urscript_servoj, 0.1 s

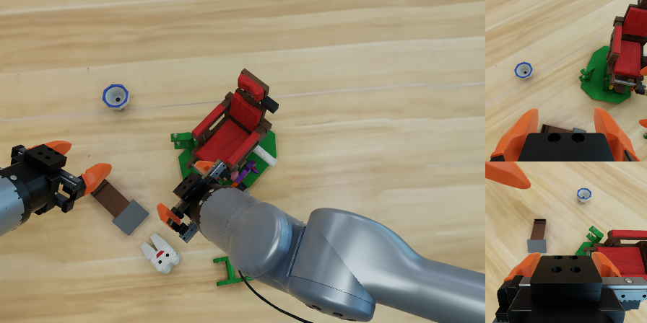R joints 65 115 -90 26 -14 15, 288 76 178, 46 45 -76, 70 -71 1, 69. L joints -34 83 -64 30 2 -1, 323 193 230, 55 -36 -76, -55 -83 -1, 55. Camera 138 1 756, 30 -2 -95, -8 -100 0
servoj([1.1378, 2.0063, -1.5681, 0.4595, -0.2399, 0.2692]) # right
rq_move(61) # right
servoj([-0.5979, 1.4404, -1.1203, 0.5301, 0.0315, -0.0109]) # left
rq_move(99) # left

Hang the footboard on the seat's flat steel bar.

servoj([1.1473, 2.0491, -1.6180, 0.4905, -0.2336, 0.2756]) # right
rq_move(59) # right
rq_move(96) # left
